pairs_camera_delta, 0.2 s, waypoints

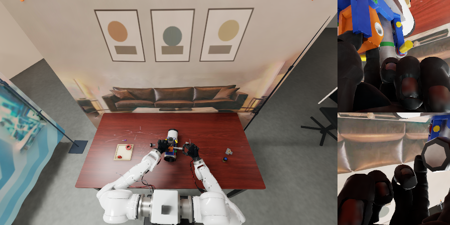R 127 305 1181, -70 6 71, -8 98 -16, 34, tips -56 -132 168, -28 -171 163, -30 -151 102, -14 -149 95, -2 -130 70. L 1 293 1165, 54 41 73, 12 -90 42, 14, tips -18 143 197, -6 156 185, -1 133 118, 2 131 100, 14 126 83. Camera 1282, -2 -63 -77

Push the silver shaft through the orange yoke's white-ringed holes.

R: position x=-6 y=-1 z=-1 rotation rx=+0.1 ry=-0.1 rz=+0.1 grip=-9 thumb thumb_x=+0 thumb_y=+0 thumb_z=+0 index index_x=+0 index_y=+0 index_z=+0 little little_x=+0 little_y=+0 little_z=+0 | L: position x=+0 y=+0 z=+0 rotation rx=+0.0 ry=+0.0 rz=+0.0 grip=-6 thumb thumb_x=+0 thumb_y=+0 thumb_z=+0 index index_x=+0 index_y=+0 index_z=+0 ring ring_x=+0 ring_y=+0 ring_z=+0 little little_x=+0 little_y=+0 little_z=+0
